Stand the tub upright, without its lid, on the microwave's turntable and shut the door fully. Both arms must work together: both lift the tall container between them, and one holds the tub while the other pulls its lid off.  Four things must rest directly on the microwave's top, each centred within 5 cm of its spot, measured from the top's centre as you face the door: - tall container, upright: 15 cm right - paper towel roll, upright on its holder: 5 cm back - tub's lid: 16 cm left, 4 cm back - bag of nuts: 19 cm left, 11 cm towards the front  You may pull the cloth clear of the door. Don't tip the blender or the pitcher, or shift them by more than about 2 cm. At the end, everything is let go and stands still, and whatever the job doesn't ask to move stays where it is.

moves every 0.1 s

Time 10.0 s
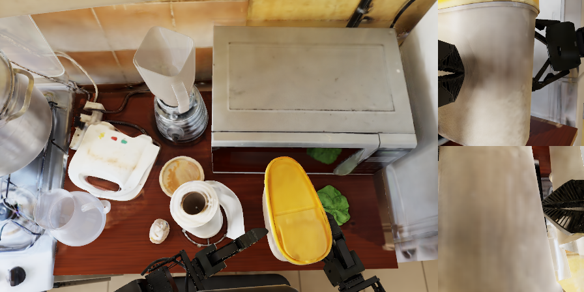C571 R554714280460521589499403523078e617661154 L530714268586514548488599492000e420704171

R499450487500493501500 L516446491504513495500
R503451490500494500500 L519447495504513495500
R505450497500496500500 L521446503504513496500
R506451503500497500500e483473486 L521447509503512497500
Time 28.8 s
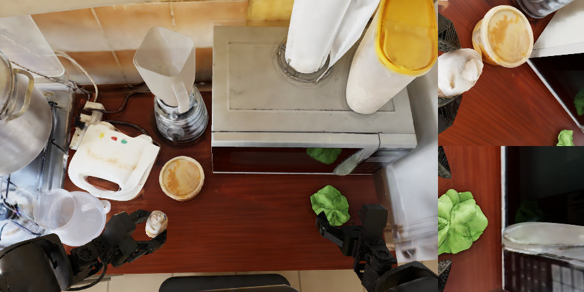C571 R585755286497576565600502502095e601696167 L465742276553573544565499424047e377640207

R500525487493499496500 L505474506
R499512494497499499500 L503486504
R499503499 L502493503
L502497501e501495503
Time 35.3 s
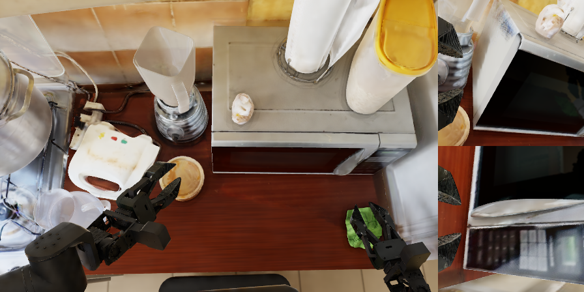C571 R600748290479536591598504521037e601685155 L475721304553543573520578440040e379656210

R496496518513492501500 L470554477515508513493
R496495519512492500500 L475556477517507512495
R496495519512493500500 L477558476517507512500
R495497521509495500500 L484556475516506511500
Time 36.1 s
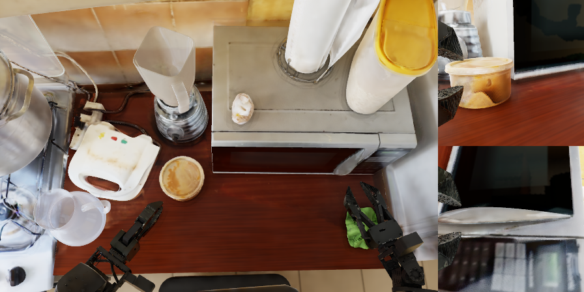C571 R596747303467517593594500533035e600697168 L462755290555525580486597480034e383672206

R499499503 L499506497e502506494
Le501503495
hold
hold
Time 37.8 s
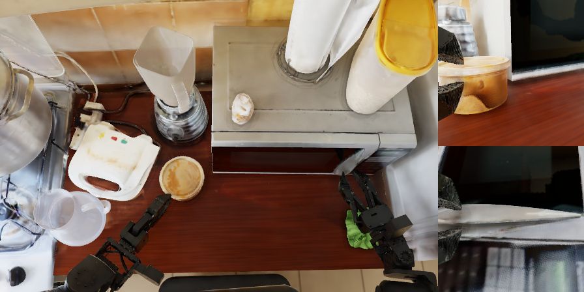C571 R592748313467517593594500534020e600702176 L467756297555524580487597480015e386677207

R495500501500500500476 L499499502500500500476
R495500502500500500486 L499501501500500500494
R493500502500500500486 L499501500500500501495
R492500502500500501486 L498502500500500501495
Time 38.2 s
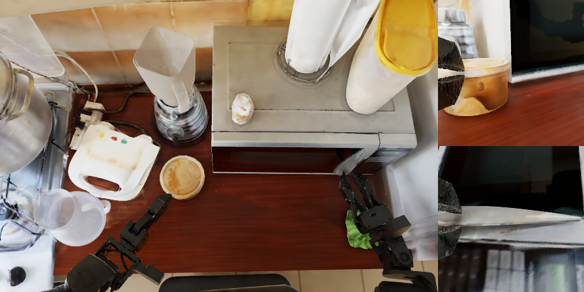C571 R592748312467517593594499533015e599702175 L467755297555523580487597481006e386677207

R491500499 L502502496
R491500496 L505501491
R490500490500500501490 L507501488
R489500484 L509502486
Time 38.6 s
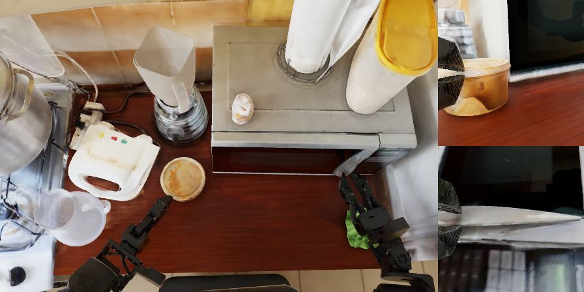C571 R592748311470517594595499531016e598701173 L468755295554524581486597481006e386678207

R487500475500500501490 L507502490
R485500471500501501490 L504501493
R484500467500501501490 L503501495
R483500464499501501490e494483473 L503501495
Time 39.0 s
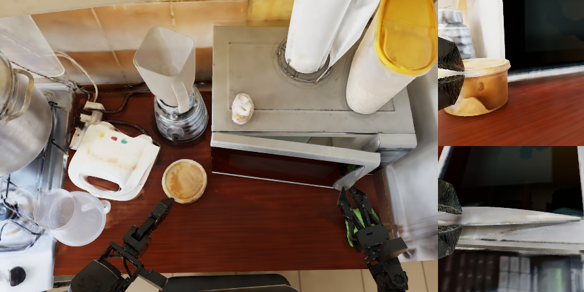C571 R590748299474517595596499527014e595697164 L469755294554523581486597481005e386678206

R483501464499501501490e497481475 L502502496
R484501466500500501490 L502502496
R488501473 L502501497
R491501479500501501490 L501501497
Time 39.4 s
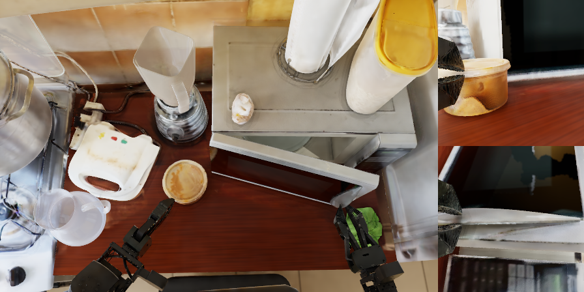C571 R586748288475517595597499525012e594691156 L470755294554523581486597481005e386678206

R495500489499501500524e507490494 L501501498
R497500495499500500524e513492499
R498500498500498500520
R499501499500500500508
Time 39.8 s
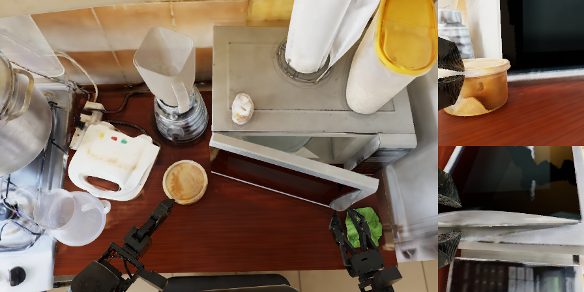C571 R585748286475517595597499525033e596689155 L470755293554523581486597481005e386678206

R500502499
Re504498501
Re505498501
hold
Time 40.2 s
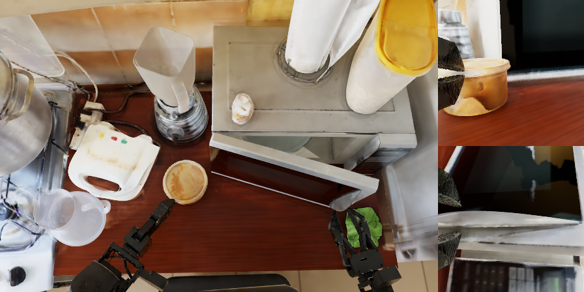C571 R585748286475517595597499525033e597689155 L470755293554523581486597481005e386678206

hold
hold
hold
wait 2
R498496487498498502500
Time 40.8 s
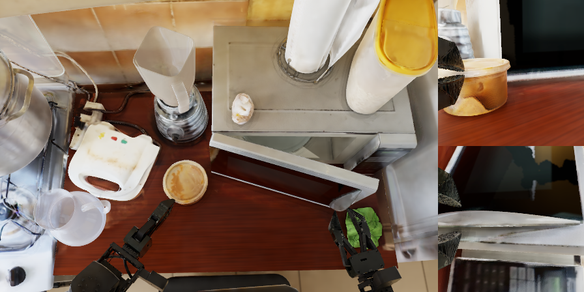C571 R585748285475518595597500525033e598687155 L470755293554523581486597481005e386678206

R496492475496497503500
R478487483488493506508
R460484497482489509508
R446475506483488507513
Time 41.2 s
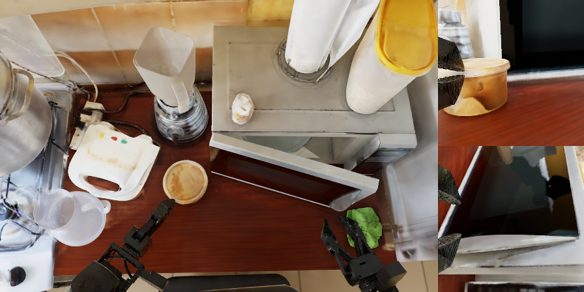C571 R575744280464534587593516532041e606676152 L470755293555523580486597481005e386678206

R442477508482489504510
R438477510485490500514
R438478512489492496511e518519529
R436482514495494494516e507537536
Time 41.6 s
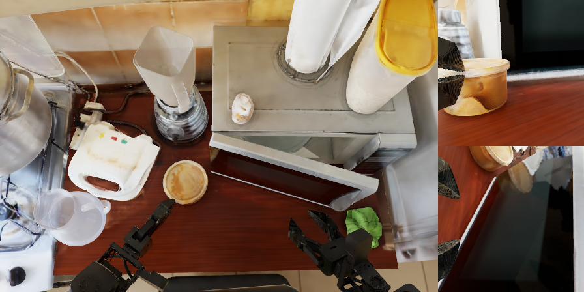C571 R551740281458554573591521537056e615678162 L470755293555523580486597481005e386678206

R436483518499495492512
R435490519502494490517
R435491523507494490513
R435500521510494491518
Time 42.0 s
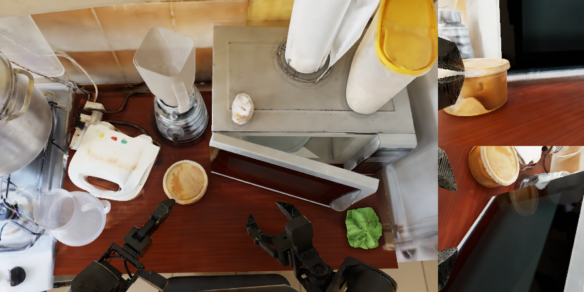C571 R530740285463560571591507541072e611696179 L470755293555523580486597481005e386678206

R436508520512494492514
R439519516513493495517
R442525516514493498511
R448536513513491502508
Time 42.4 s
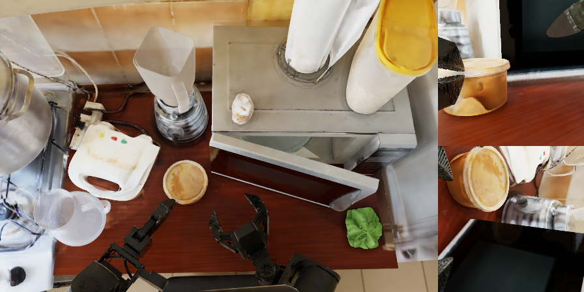C571 R507747293462547579587490548091e600707192 L470755293555523580486597481006e386678206

R450538513513488507500
R463541512510487510500
R469539512507487513500
R481529511505491510500
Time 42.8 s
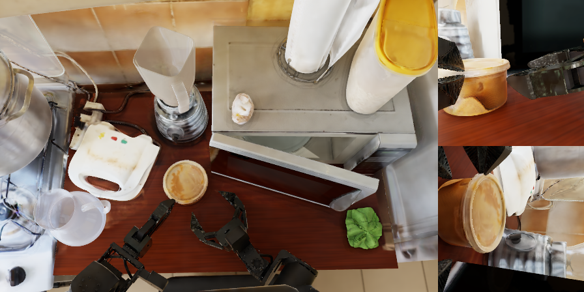C571 R489761296440526576578497562094e592712199 L470755293555524580486597481006e386678206

R487521509503494507500
R492508506501497504500
R498503504
R498498501
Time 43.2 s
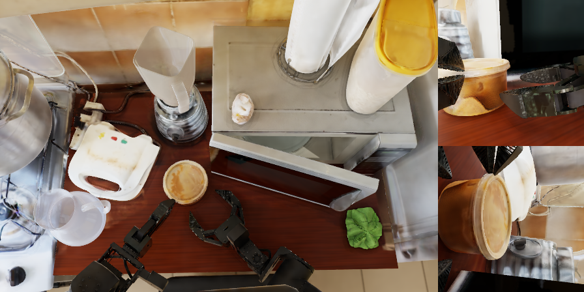C571 R486766298435521573575500566094e588714203 L470755293555524580486597481006e386678206

R498498501
R498498501
R499498501
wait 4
R494502507
R489504513
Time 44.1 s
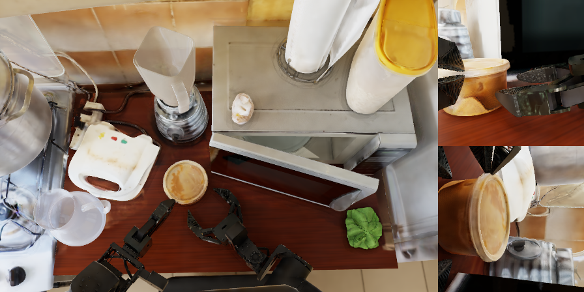C571 R484767300435521573575500566094e586714204 L470755293555524580486597481006e386678206

R487503515
R488503514
R491502511
R493502509
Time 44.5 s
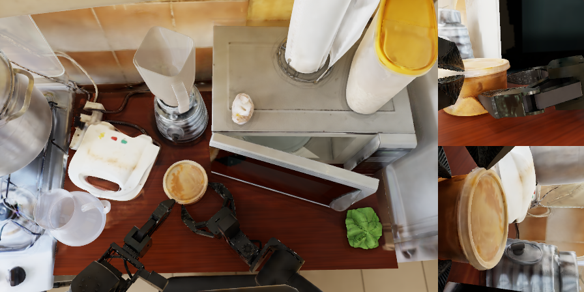C571 R479768304435521573574500567095e581715208 L470755293555523580486597481005e386678206

R496501506501500500495e499500512
R500500505501500500495e503499511
R501500504500500499493 L500497499
R502500503 L500493499
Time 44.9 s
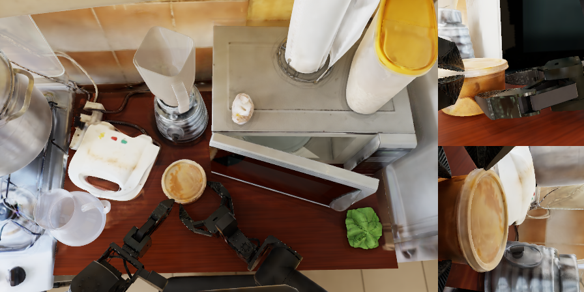C571 R478768305434521572574500567095e581715210 L469755293554524580486597480006e386678206

R503500503 L501490500
R504500504 L502488500
R505500505 L502488501
R505500505e505498508 L502488502
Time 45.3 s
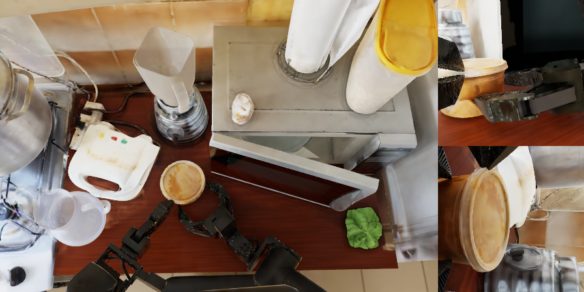C571 R477768304433521572573500568094e581715210 L469754292554526580485597479005e385676206

R506500506e505498509 L499492497
R506500507 L495495492
R507500508501502500514 L493502489
R506499507 L490512488
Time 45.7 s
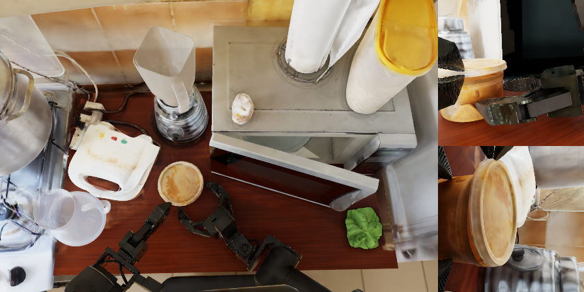C571 R477768304433521572573501568093e582715212 L468752290555522581487598482005e384674205

R506500506 L492513491498500501523
R505499505 L497508495498500501522
R502500502 L498497503501499500517
R498501497e503499504 L498494507503499500507
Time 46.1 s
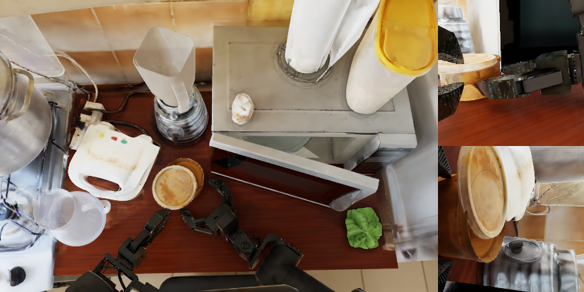C571 R479768306435520573575500566095e582715213 L467757286555526579486597478026e384674204

R498501497e503499504 L498494507
R498500497 L498494507
R499501498 L498495506
R499501498 L499496504
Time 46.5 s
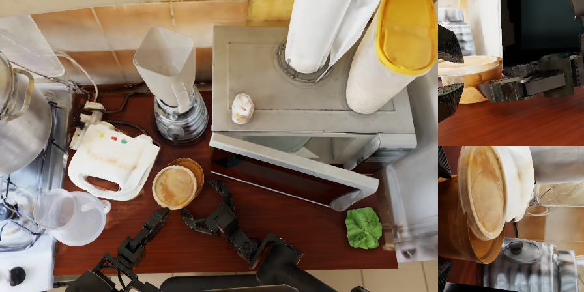C571 R479768306435520573575500567095e583715214 L466756287555525580486597479027e384675204

L499497503
L500498502
hold
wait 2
R507498492 L500500508501500499500
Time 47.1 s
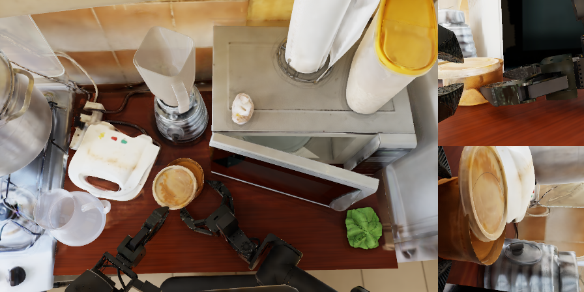C571 R479767305435520573575500567095e584714213 L466755288554524580486597480027e384675205

R513495484500500499500 L499501516
R515494481504498492493 L499501518502500498500
R512492482507495487493 L499501517
R509489488509494485485 L499501509501500499472
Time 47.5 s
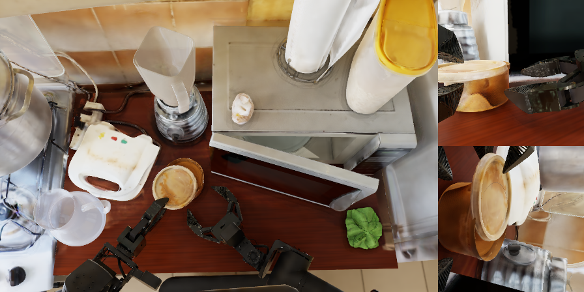C571 R485765299435523572571485569089e593712211 L466756294555521581488598483023e385677206

R506489492510495483488 L499500503501500500472
R504487494510495483484 L501501499500500500482
R503486494510494483488 L499507497498500501493
R504488495509495485487 L499494496497500501494
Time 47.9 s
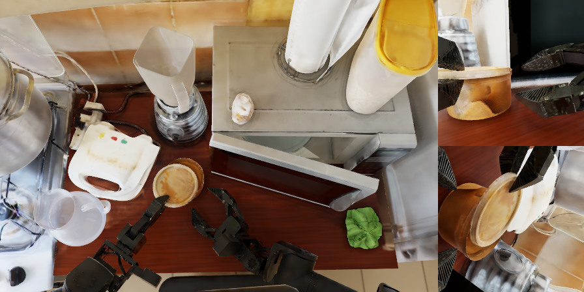C571 R487761297436529571558458569072e599708213 L466753295555519581489598485006e385676207

R503489496508495488491 L499481496497500501494
R502492496506496491492 L498475498
R501494497504498493495e502499497 L500475499
R499497498502499497500e500501496 L501485500
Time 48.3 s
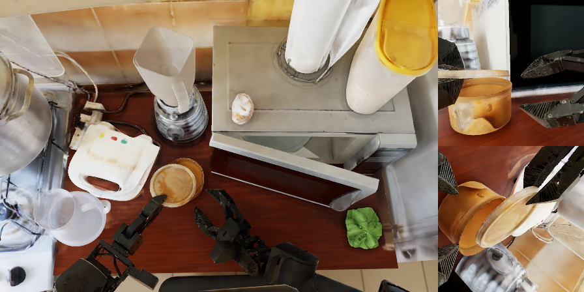C571 R488758296437531571549445568063e602707214 L465745294555522581488598482005e382670206

R499499499 L501494500
hold
hold
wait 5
R498498499503497496500 L505488493502502499496
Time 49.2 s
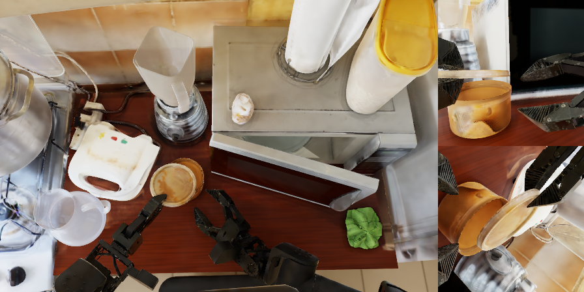C571 R488758295437531571548444568063e602707214 L466743294555520581488598483005e382668206

R496497498505494491500 L511475486503505498496
R494494496508491488500 L517461482504508496496
R493491496510489486500 L520450480504509495496
R492492496511487484495 L521444488505508495496
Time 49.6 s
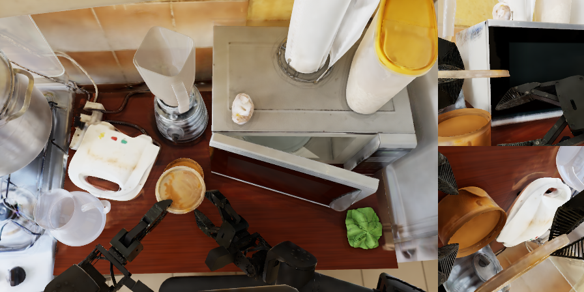C571 R486757294434535566527429565062e603705219 L473727288564513575492599490005e379659205

R492491497511487484495 L522439497507507494496
R493492497512487484494 L521438509507506493496
R493491496512487484500 L520440517507505494496
R494492497512488483495 L520442526507503495496
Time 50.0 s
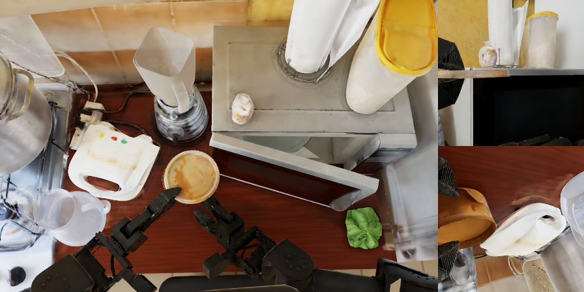C571 R484755292431540561501417555057e605703226 L480706291570502571499600498005e378652205

R493491497513487484500 L520444530506502494496
R493491496513487485495 L521448537506501495496
R496492498513488484500 L521452542505500497496
R496493497513487484495 L522457547504499498496
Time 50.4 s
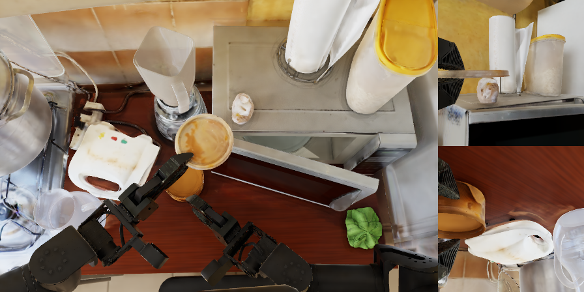C571 R481752290430545556469411533052e605699235 L489685308570495571504600503005e380659212

R496492498513487484500 L522462551502498499496
R497493498513488484495e501491515 L523470555500496501496e524552528
R496492498514488485500e500491514 L523476557499494503496e533555533
R497494498514488485494 L523489558495492504496
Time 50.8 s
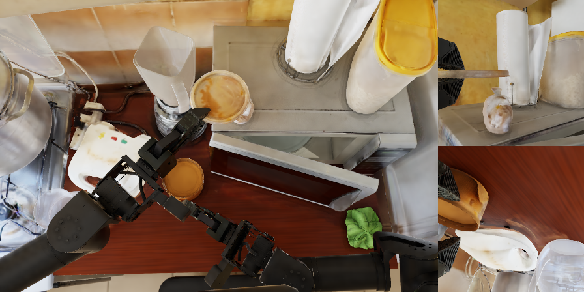C571 R480749289432550553445417507047e605695242 L497677331565501576499600499005e390677225

R497494499514488485495 L526496558493493506496
R498495500514488485493 L529505555490493508496
R498495499514488485495 L529513553488492510496
R498496501515488485493 L529517544489493509496e550508544
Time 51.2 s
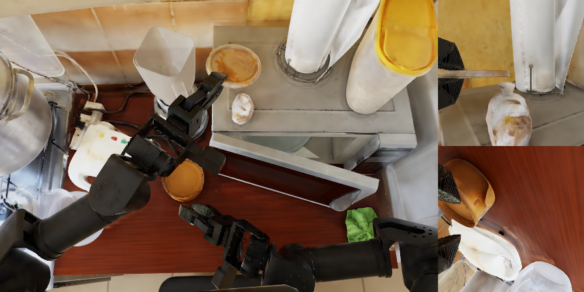C571 R479748288434554552429432480040e604690249 L507683353555522581488597481005e407686244

R497496501515488485495 L526521539489494508496e548504537
R498498502515489485493 L517522525493496505496
R498499503515489485495 L509518514498498502496
R497502504516489486494 L504519506
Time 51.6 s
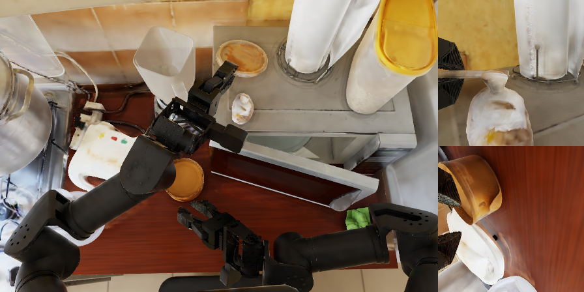C571 R478748289437555554423456454033e601685256 L512691363549532581484595472005e419687253

R495503505516488487500e492494512 L504518504
R495506505515488487500 L502515500491501507524
R494505507516489487500 L501511497481501513524
R493507506515489489500 L500503498481500513523
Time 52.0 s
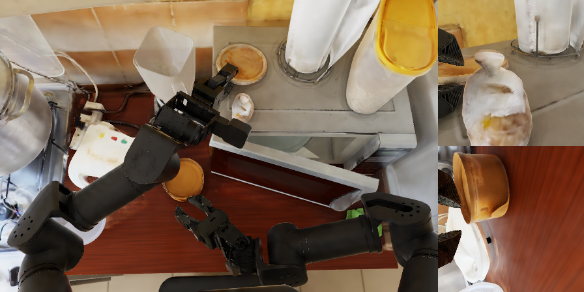C571 R476750290437554556427483434030e597683260 L512699362544553572473585455024e421684257

R492508505514489490500 L499499498483500512513
R494507505511492492500 L492499489490500508506
R495504503508494495500 L486498480497500503500
R498502501504497498500 L491500485
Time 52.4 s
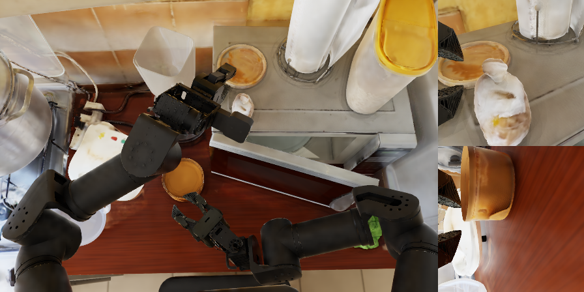C571 R473753292436551557433499425030e593682263 L509698356539565565466576444033e421678261

L498502495
hold
hold
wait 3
R495505506 L498487496
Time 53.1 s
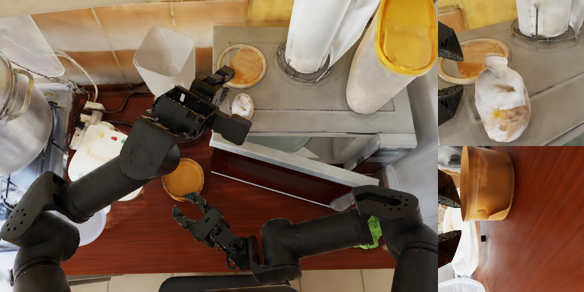C571 R473753292436551557434500425030e592682264 L508698355539566564466575444033e420678261

R489510511 L495475493
R487511512 L493459492
R487510511 L492453490
R490509509 L509456484501506501494
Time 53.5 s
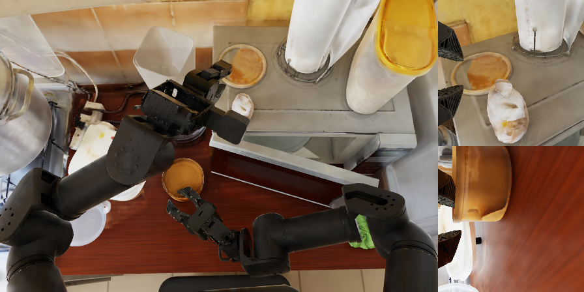C571 R468758297436551557434500425030e587684264 L507684350540567563465575444032e419673262

R492507507 L526463478500512502494
R495503503500500500470 L541477473500518503487
R498501501500500500470 L548487472500520503490
R499500500499500500480 L548501472500520502485e521503508
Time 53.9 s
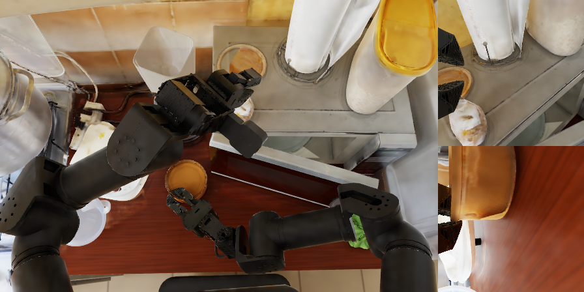C571 R467758298435551557434500425005e585685264 L521677341550569553451573452021e422669266

L549508472500521501489e522508505
R500501498 L547518472499520499489
R501502498 L545521473499519499493
R501494498502500498500 L543529472499519499490
